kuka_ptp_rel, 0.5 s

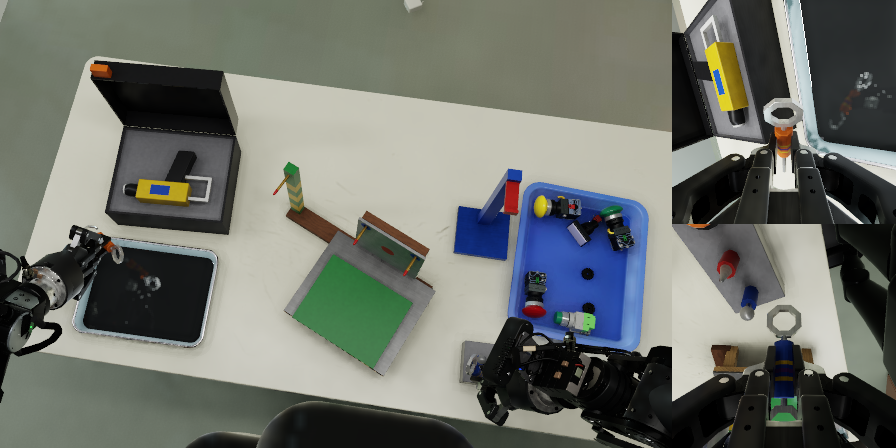R joints 123 -42 -76 125 -95 -1 5, 225 -204 136, 10 36 -93, -94 34 3, 16. L joints 19 53 -87 -94 26 -8 29, 346 441 102, 65 -9 -76, -74 16 -65, 16. Camera 105 3 1154, 31 5 -95, 15 -99 0

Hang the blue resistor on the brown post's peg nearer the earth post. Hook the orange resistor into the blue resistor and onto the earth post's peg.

R: PTP_REL {A1 -23.14, A2 4.21, A3 22.24, A4 -2.42, A5 22.14, A6 -21.00, A7 -9.92}
R: GRIP(0.0)
L: PTP_REL {A1 3.44, A2 -8.70, A3 -2.37, A4 -14.45, A5 -35.51, A6 20.62, A7 -3.26}
L: GRIP(0.0)
